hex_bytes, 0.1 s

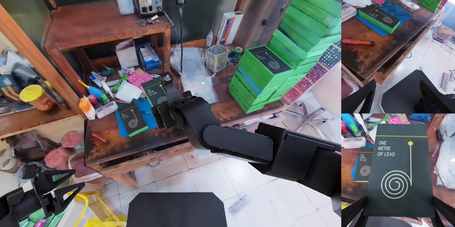R -10 412 278, -33 73 59, 87 -1 49, 83. L -294 497 74, 64 50 59, 76 -30 -57, 68. Base. Camera 581, -1 85 53, 100 1 0

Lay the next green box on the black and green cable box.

8246CC8C481E81C7E638A8008008008008008004DF800800800
